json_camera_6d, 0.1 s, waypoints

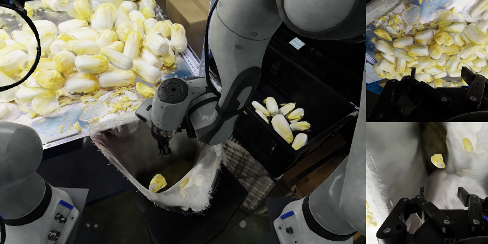R -83 79 837, -18 44 88, 25 88 -39, 68. L -428 -260 578, -1 17 99, -100 -3 -1, 88. Camera 710, 2 -62 -79
{"right": {"position": [-0.083, 0.079, 0.837], "rotation": [0.952, -0.150, 0.267, 0.250, 0.885, -0.394], "gripper": 0.068}, "left": {"position": [-0.428, -0.260, 0.578], "rotation": [-0.024, 0.985, -0.168, -1.000, -0.025, -0.005], "gripper": 0.088}}

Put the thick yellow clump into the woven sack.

{"right": {"position": [-0.086, 0.023, 0.807], "rotation": [0.968, 0.079, 0.236, 0.032, 0.901, -0.432], "gripper": 0.068}, "left": {"position": [-0.428, -0.260, 0.578], "rotation": [-0.024, 0.985, -0.168, -1.000, -0.025, -0.005], "gripper": 0.088}}
